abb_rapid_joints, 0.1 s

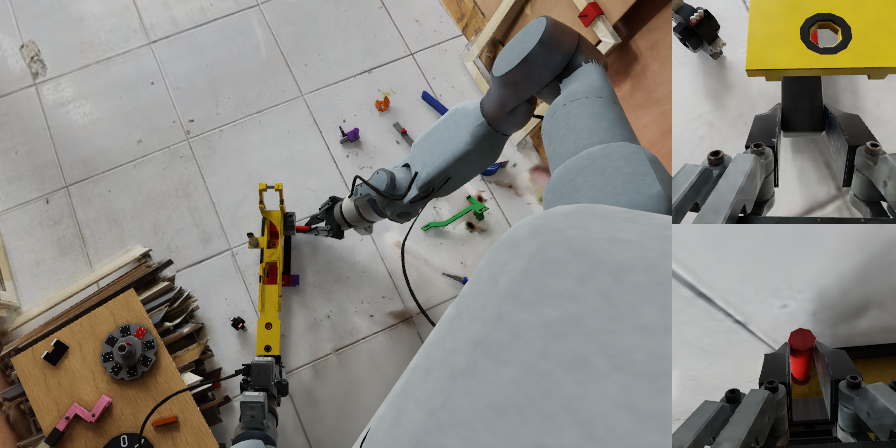R joints -22 40 -79 77 -110 -9 -9, 403 -222 20, 51 37 -78, -57 82 2, 17. L joints 78 -66 -1 -84 5 10 22, 299 38 17, 42 -56 -72, -80 -59 -1, 26. Camera 124 44 1181, 19 -26 -95, -80 -60 0
T_ROB_R: MoveAbsJ [-21.8,40.1,-78.9,77.1,-110.4,-8.9,-9.4], vmax, fine, tool0;
T_ROB_R: g_MoveTo 16.7;
T_ROB_L: MoveAbsJ [78.4,-66.5,-0.9,-83.5,5.5,10.4,21.7], vmax, fine, tool0;
T_ROB_L: g_MoveTo 25.8;

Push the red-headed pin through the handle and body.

T_ROB_R: MoveAbsJ [-21.0,40.9,-78.6,76.4,-110.2,-7.9,-8.7], vmax, fine, tool0;
T_ROB_R: g_MoveTo 0.0;
T_ROB_L: MoveAbsJ [78.4,-66.5,-0.8,-83.5,5.5,10.4,21.8], vmax, fine, tool0;
T_ROB_L: g_MoveTo 0.0;
